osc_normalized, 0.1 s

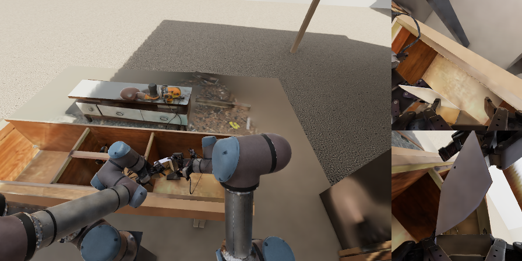R 427 146 440, 23 87 -43, 56 24 80, 77. L 314 190 475, 4 -41 -91, -56 75 -36, 78. Camera -75 -1 1329, 66 1 -75, 5 -100 3

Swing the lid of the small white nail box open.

[0.000, 0.000, 0.000, 0.000, 0.000, 0.000, -0.75, -0.016, -0.009, -0.010, 0.001, 0.008, 0.015, -0.76]
